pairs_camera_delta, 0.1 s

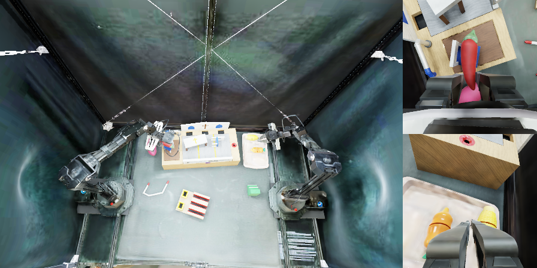R 337 37 1284, -76 23 61, -16 -97 16, 0. L -214 45 1169, 23 39 89, -27 91 -33, 16. Camera 1249, 3 -43 -90

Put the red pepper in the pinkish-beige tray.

R: position x=+0 y=+0 z=+0 rotation rx=-0.1 ry=+0.0 rz=+0.0 | L: position x=+1 y=-10 z=-15 rotation rx=+1.0 ry=+0.5 rz=-0.8 grip=-16
